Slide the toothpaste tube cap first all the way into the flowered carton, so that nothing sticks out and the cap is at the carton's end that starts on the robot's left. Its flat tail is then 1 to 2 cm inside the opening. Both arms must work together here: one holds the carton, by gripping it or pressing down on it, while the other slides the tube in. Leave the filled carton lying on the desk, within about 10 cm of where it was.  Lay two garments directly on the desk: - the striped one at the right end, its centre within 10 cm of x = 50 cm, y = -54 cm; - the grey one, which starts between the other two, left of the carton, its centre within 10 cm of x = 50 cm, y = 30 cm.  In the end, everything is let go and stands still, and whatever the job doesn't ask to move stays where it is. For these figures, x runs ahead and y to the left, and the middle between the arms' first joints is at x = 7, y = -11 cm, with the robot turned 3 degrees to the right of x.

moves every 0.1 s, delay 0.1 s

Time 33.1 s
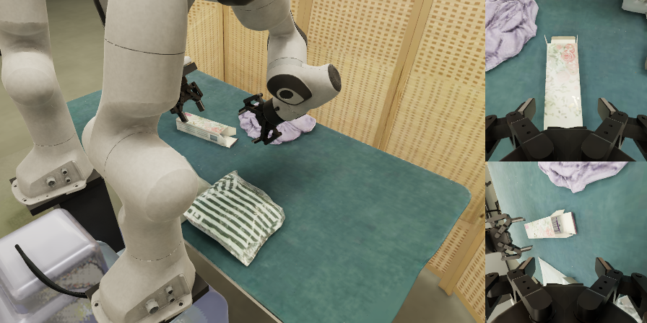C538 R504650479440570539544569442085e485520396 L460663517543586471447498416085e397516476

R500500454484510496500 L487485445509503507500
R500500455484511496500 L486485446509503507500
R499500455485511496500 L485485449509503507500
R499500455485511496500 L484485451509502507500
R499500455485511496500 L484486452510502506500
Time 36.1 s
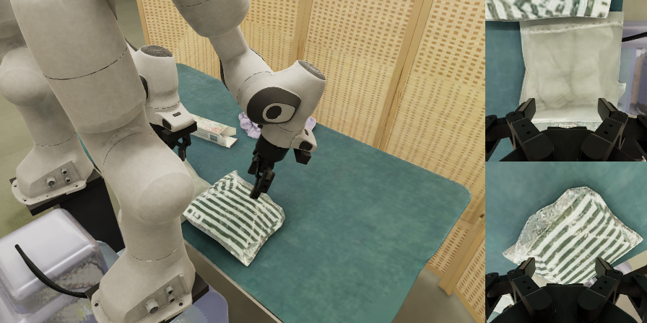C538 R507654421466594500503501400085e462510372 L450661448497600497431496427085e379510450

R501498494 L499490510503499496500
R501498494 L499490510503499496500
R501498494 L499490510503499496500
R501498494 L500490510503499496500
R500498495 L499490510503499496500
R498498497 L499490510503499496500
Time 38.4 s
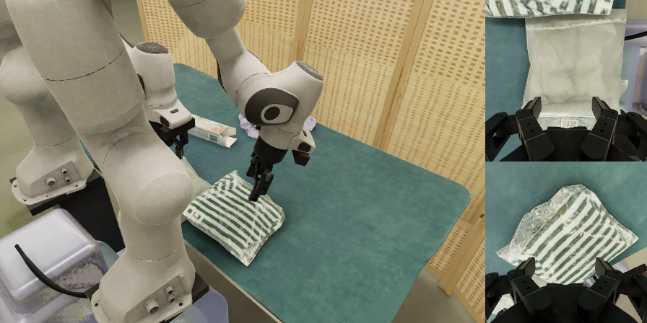C538 R506655419466594498504500400085e462510372 L449660450499600500432499427069e375510448

R489543503 L512510488500500498467
R493541505 L514512486499500499482
R497537506 L514515484498500499467
R499534506 L515516482497499500481
R501530506 L516517482496499500467
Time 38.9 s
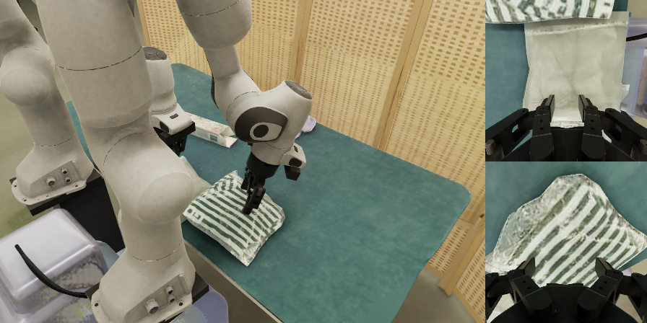C538 R502666418467594497503498400085e469511378 L450661448500600503432503427027e377511448

R502528507 L516518482496500500481
R505523507 L514520484496500500483
R507518507 L512523486496499500500
R519515507 L510523488496499500500
R531515507 L509522489495499501500
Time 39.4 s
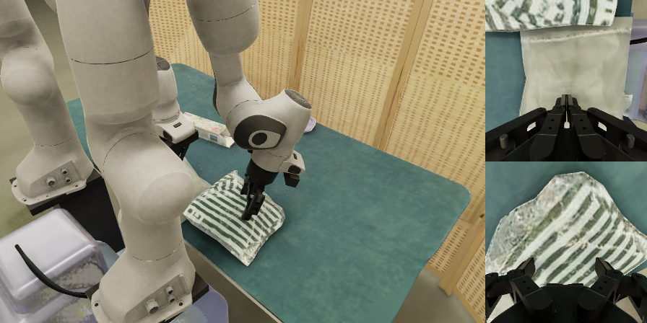C538 R503670418466594497504499400085e474513382 L452666445501600505432504427002e386511451

R544515505 L509519490495499501500
R552516503 L510517491495499500499
R555517500 L510514493495499500499
R555517499 L509513493495499500499
R555517499 L508511493496499500499
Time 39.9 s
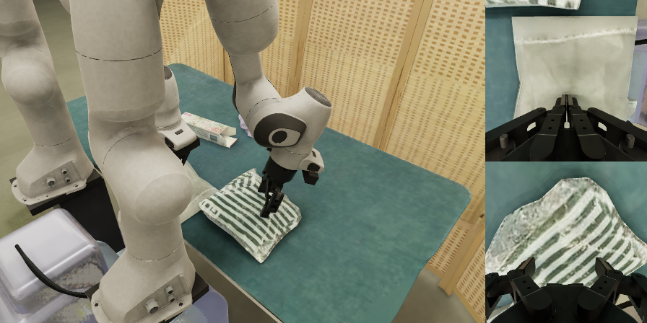C538 R516669420468595499502500400085e479514384 L453669444500600504432502427002e393513456

R554517499500498502500 L508509492496499500499
R554517500500498502500 L508507492496500500499
R554517499500498502500 L508507491496500500499
R554517499500497502500 L508507491496500500499
R554517499500497502500 L508507491496500500499
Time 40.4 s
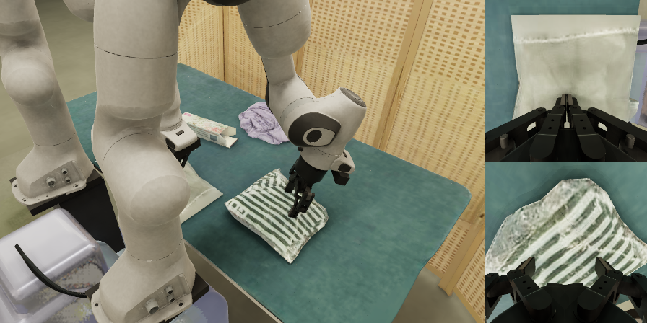C538 R534669420467595500501500400085e489518386 L453670445500600503432502427002e394513457

R554518499500497502500 L508507491496500500499
R555518499500497502500 L507507492496500500499
R555518499500497502500 L506507492497500500499
R555518499500497501500 L503506494
R555519499500497501500 L502506494
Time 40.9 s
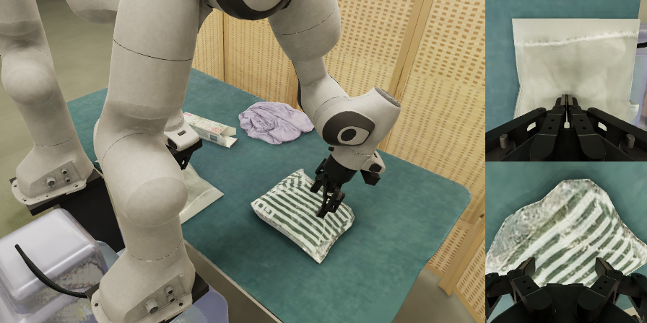C538 R551669420467594500501500400085e497523388 L454670444500600502432502427002e396513457

R555519499500497501500 L502505495
R553519500500497501500 L502505495
R551519500500497501500 L502505495
R540519500500497501500 L502505495
R529519500500497502500 L501505495
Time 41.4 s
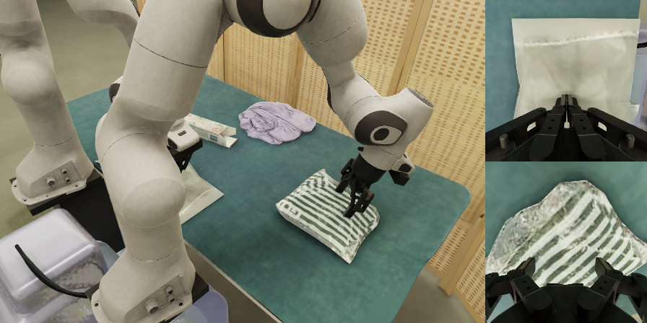C538 R568669420467594500501500400085e505529390 L454671444500600502432501427002e396514458

R518507500500496501500 L501505495
R512495499500496501500 L501505495
R508483499500496501500 L501505495
R506473499500497500500 L501505495
R495473500501500500500 L501504495
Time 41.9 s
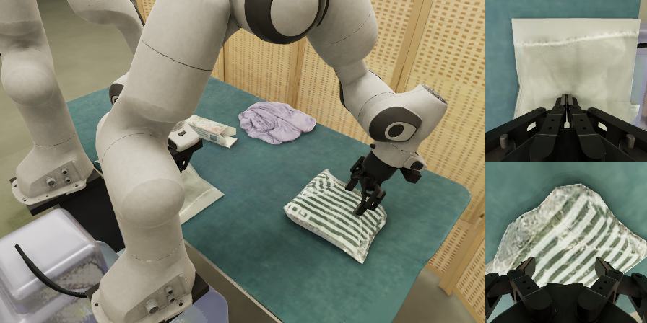C538 R573666420466594499501499400085e507531390 L454671444500600502432501427002e396514458

R484477500501504500500 L501504495
R469489501500508500500 L501504495
R455499501500512500500 L501504495
R447506504501514500500 L501504495
R445508506502516499500 L501504495
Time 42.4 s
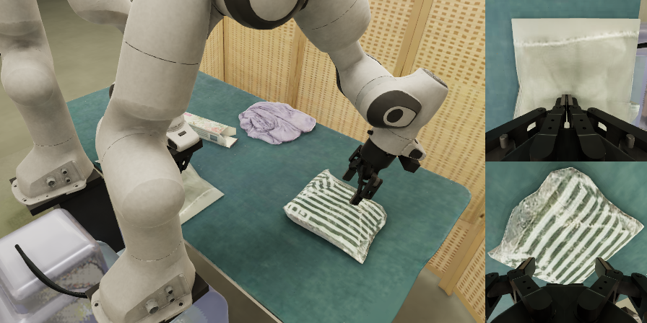C538 R565658419465594501493498400085e499524387 L454671444500600502432501427002e396514458

R445508507502517499500 L501504495
R446507507502517498500 L501504495
R447505506502517498500 L501504495
R448504506502517498500 L501504495
R448504506502517498500 L501504495
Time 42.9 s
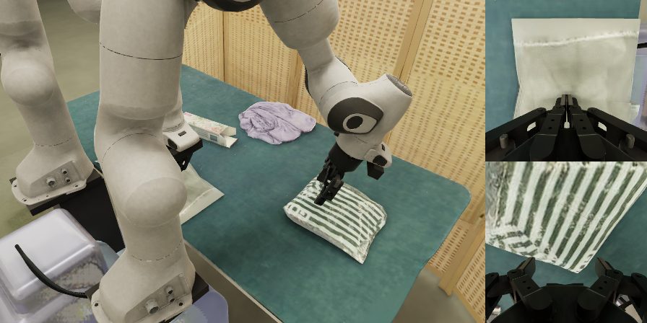C538 R548659421465593507475498403085e490518384 L454671444500600502432501427002e396514458

R449504506502518498500 L501504495
R449504505502518498500 L501504495
R449504504501518497500 L501504495
R449503504501517497500 L501504495
R449502504501517497500 L501504495
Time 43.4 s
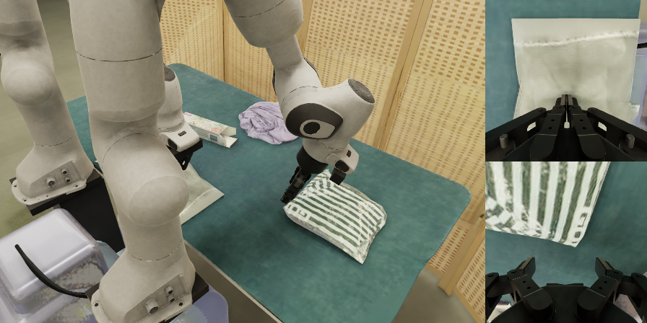C538 R528660423468593515454498411085e478513379 L454671444500600502432501427002e396514458

R464501502501513497500 L501504495
R468501501501512497500 L501504495
R472501502501512497500 L501504495
R473503502501512498500 L501504495
R480503502501509498500 L501504495
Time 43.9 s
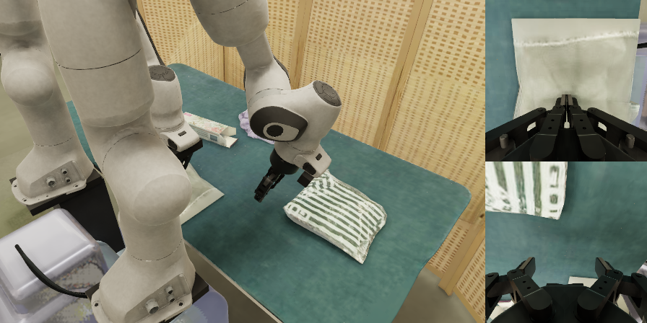C538 R516660423470594519443498418085e470511376 L454671444500600502432501427002e396514458

R482503501501508498500 L501504495
R485502501501507497500 L501504495
R486502502501507497500 L501504495
R486502502501506497500 L501504495
R487502501501506498500 L501504495
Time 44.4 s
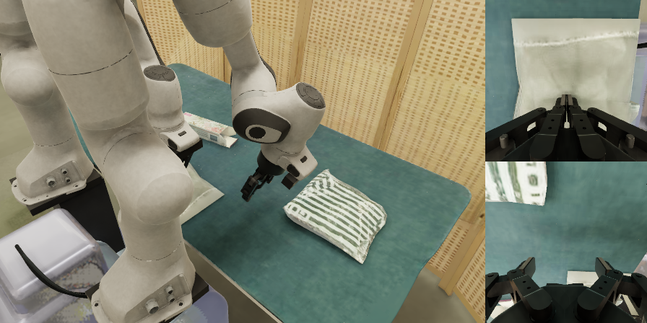C538 R510660424472594521437498422085e465510374 L455671444500600502432501427002e396514458

R488502501501506498500 L501504495
R489502501501506498500 L501504495
R490502501501506497500 L501504495
R493502500500504497500 L501504495
R495502500500503497500 L501504495
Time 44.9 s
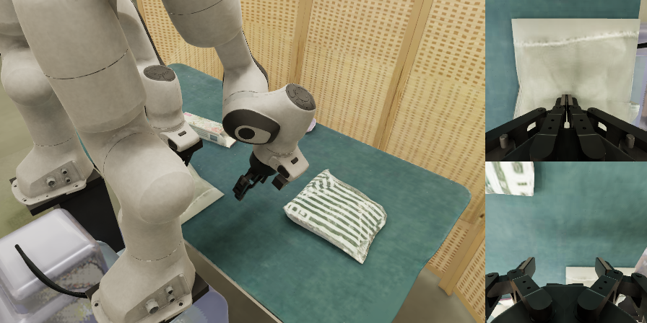C538 R506660424472593522434498425085e462510373 L455671444500600502432501427002e396514458

R498502500501503498500 L501504495
R499502500501503498500 L501504495
R499502500501503498500 L501504495
R499503500501502498500 L501504495
R499502500501502498500 L501504495
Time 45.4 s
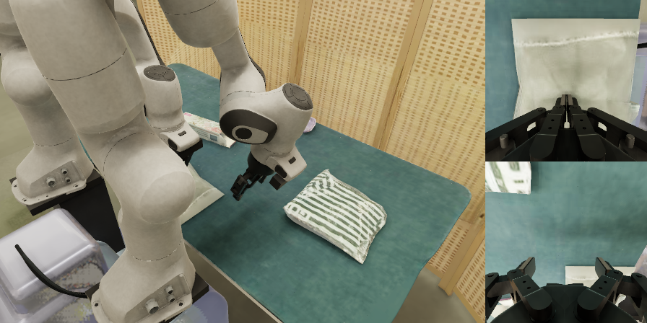C538 R505660424473594522433498426085e462510372 L455671444500600502432501427002e397514458

R499502500501502498500 L501504495
R499502500501502498500 L501504495
R499502500501502498500 L501504495
R499502500501502498500 L501504495
R499502500 L501504495
L501504495
L501504495
L501504495
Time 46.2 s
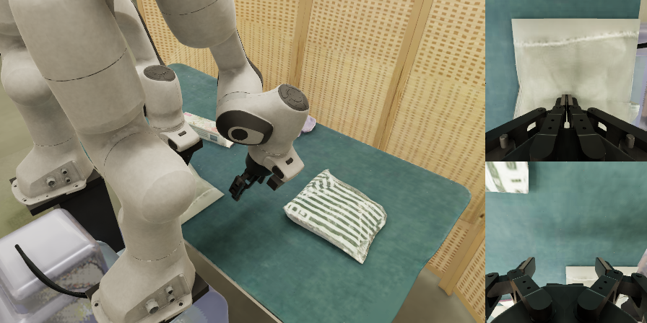C538 R504661424474594523432499427085e461510372 L455671444500600502432501427002e397514458

R502500499 L501504495
L501504495
L501504495
L501504495
L501504495
L501504495
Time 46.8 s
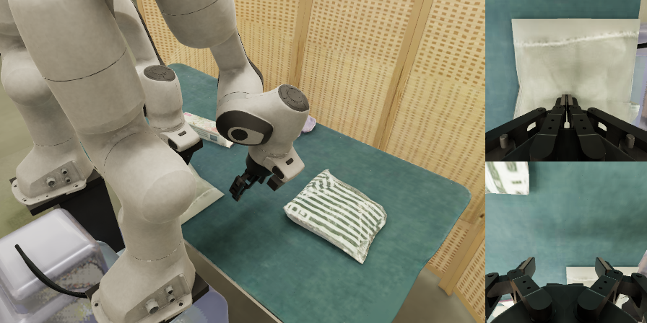C538 R505661424475594524431500427085e461510372 L455671444500600502432501427002e397514458

L501504495
L501506495
L500506495
L500505495
L500505495
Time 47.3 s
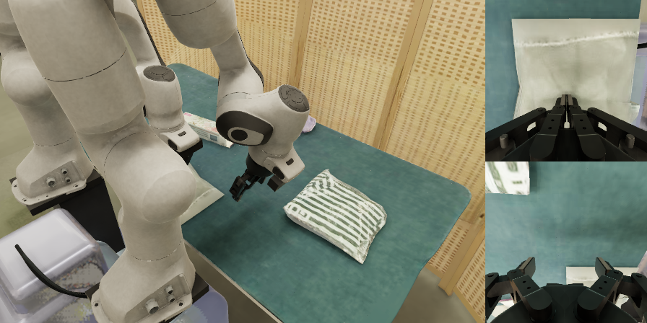C538 R505661424475594524432500427085e461510372 L455671444500600502432502427002e397514458

L500505495
L500505495
L500505495
L500505495
L504516496
L507517496
L514518497497499501499
L520516498497499502499
L524511499497499502499
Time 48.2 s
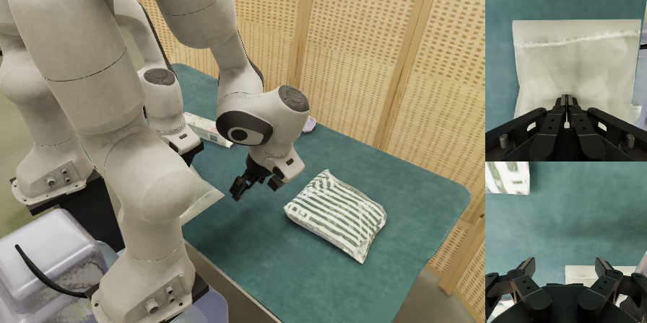C538 R505661424475594524432500427085e461510372 L456672444502600503431503427002e400515460

L526512500497499503499
L526511501498500503499
L526511502498500503499
L527511503498500503499
L526512504498501503499
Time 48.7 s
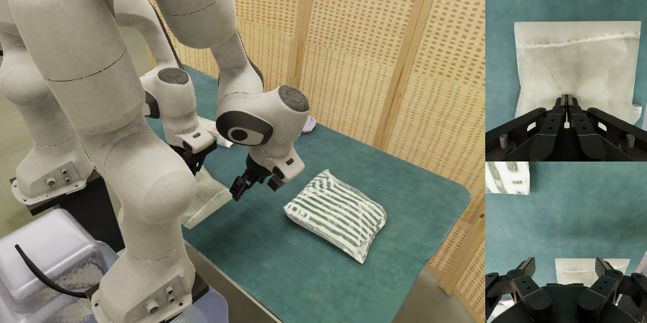C538 R505661424475594524432500427085e461510372 L465672444503600502433503426002e404517461

L526511504498501503499
L526511505498501503499
L525510505498501503499
L523511505498501503499
L519511504498501503499
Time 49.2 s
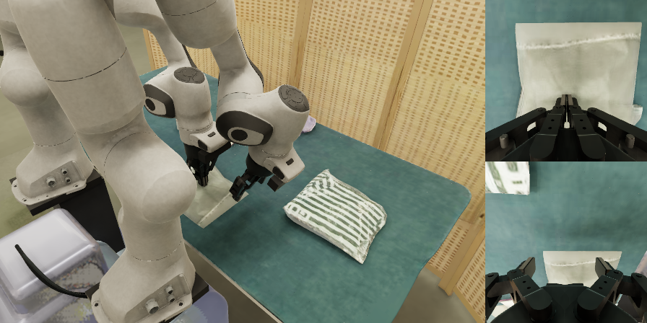C538 R505661424475594524432500427085e461510372 L474672445503600502433503426002e409519463

L513510503498501503499
L511511503498501503499
L510511503498501503499
L511511503498501503499
L511511503497501503499
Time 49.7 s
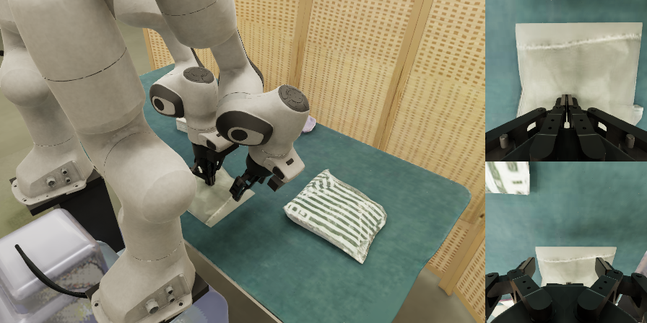C538 R505661424475594524432500427085e461510372 L479672446503600502432503426002e411520464

L512511503497501503499
L509511502497500503499
L506511502497500503499
L503510501497500503499
L502510501498500503499
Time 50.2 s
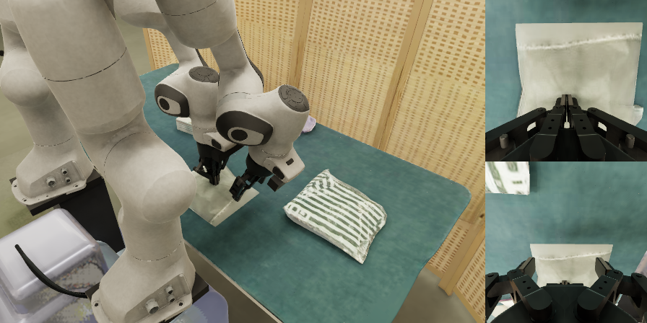C538 R505661424475594524432500427085e461510372 L482672446503600502432503426002e412521465

L502509501498500503499
L500500500500500500499
hold
L500499500
L499498500
L499497500
L499496500
L498495500
L498495500
L497494500
L497493500
L497492500
L496491499
L496491499
L496492499
L496492499
L496492499
L496492499
L496492499
L496492499
L496492499
L496492499
L494481500
L492470501
R500501501 L485466507498500498514
R499502501 L477466514498501496512
R498504501 L465473524496501493532
